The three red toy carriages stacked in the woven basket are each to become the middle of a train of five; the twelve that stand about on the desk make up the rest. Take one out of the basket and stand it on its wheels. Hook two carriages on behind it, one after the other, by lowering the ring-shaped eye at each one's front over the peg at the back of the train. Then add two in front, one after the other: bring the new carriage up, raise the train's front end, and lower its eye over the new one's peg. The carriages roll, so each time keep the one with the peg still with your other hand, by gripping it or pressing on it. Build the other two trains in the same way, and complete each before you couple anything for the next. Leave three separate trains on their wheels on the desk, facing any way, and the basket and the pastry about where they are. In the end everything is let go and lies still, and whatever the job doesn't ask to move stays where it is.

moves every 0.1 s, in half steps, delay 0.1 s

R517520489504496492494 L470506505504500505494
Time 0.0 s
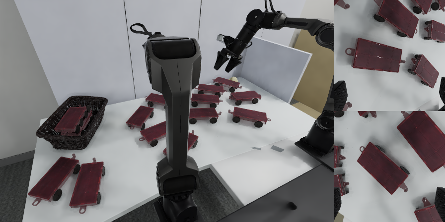C536 R561582444455589496570538561100 L518585420547577543577440523100

R534540481507492485494 L442510511508500510494
R546550474511490479500 L420514515511502513500
R534530483512492485500 L440510511510502509500
R533526486510490486500 L445506512510502509500
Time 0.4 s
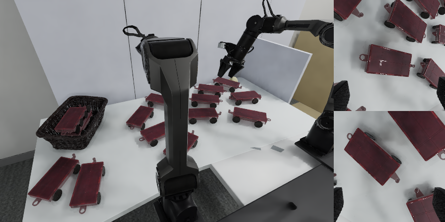C536 R566589441464593495571531563095 L509587421544578545579443522095

R534528483509488484500 L441502513510502509500
R541536478507484478500 L435502515510502511500
R543538478506482476500 L429502516511502513500
R545538479506482476500 L430504513511502513500
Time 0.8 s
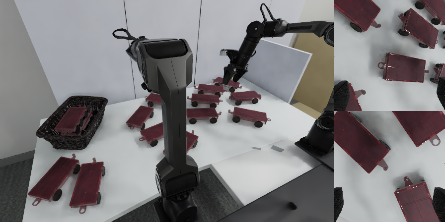C536 R572595438474596496570522568095 L499589422540578547582446519095

R549540476506482476500 L429504511511504513500
R549540476504480475500 L429504509511502513500
R549540477504480475500 L427504510511502513500
R547538478504480475500 L429502509511502513500
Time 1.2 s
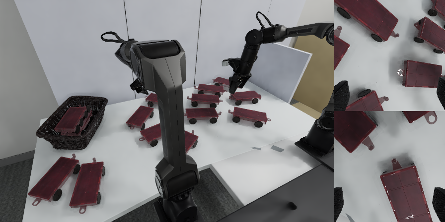C536 R580603433489599495565511575095 L488591423535579550586451516095

R549540477503480473500 L427502510511502513500
R549540477501478474500 L427502510509502512500
R550540479501478474500 L427500510509502512500
R550542479499478475500 L430502507509502512500
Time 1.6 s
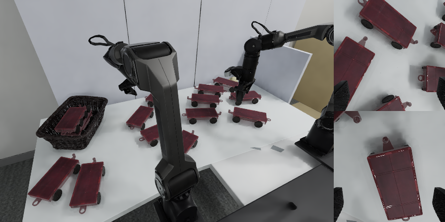C536 R588610429504600495558502582095 L475593424530579553589457514095

R550542479498478473500 L430502502509502514500
R544542481499480475500 L425504500507504514500
R542540482501480478500 L417504501508504516500
R541538485501482480500 L413504500508502516500
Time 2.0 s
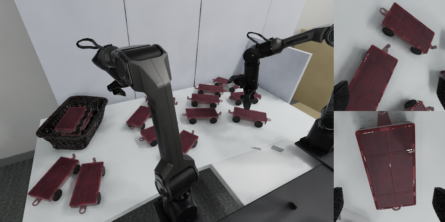C536 R596616426518598495549495587095 L463595424525579556592462512095

R530528489501486487500 L436504500505502513500
R521520494500488489500 L444502497504504511500
R518516496501490491500 L441502496504504511500
R513512495502492493500 L428504495506504515500
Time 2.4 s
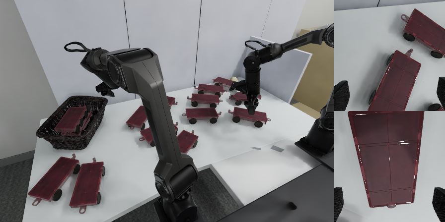C536 R600620424525597497542491590095 L451597424520579558594469511095

R508508497500494496500 L417506490504502516500
R504506499 L413506490504504518500
R504504500 L438504493502504512500
R504504500 L439504491502504512500
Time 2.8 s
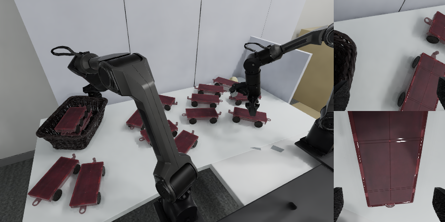C536 R601621424527596498540490591095 L438599422513579559597476510095

R504504499 L432504489501504515500
R504502499 L420504487502504516500
L438502487500502513500
L438504487500504513500
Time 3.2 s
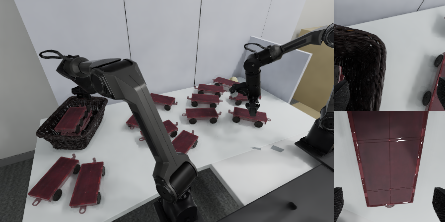C536 R601621423528596498539490591095 L426601421508580559598483509095

L432504485501504515500
L421506482502504516500
L439502484500502513500
L446502486500502511500
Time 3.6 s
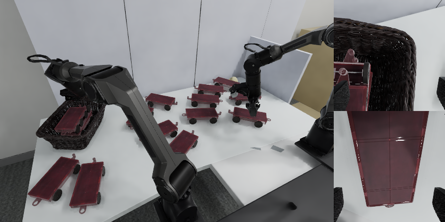C536 R601622423528596498539490592095 L415603418503580560599490508095

L450500486500504511500
L464498490501504508500
L466498489499502509500
L466498489499502509500
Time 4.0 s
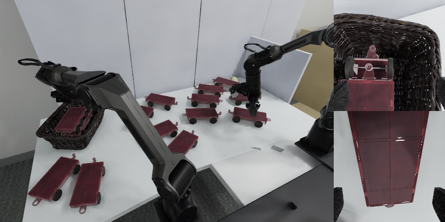C536 R601622423528596498539490592095 L407604416499580559600495508095

L471496491500502506500
L473496491500502506500
L478496491
L481496494
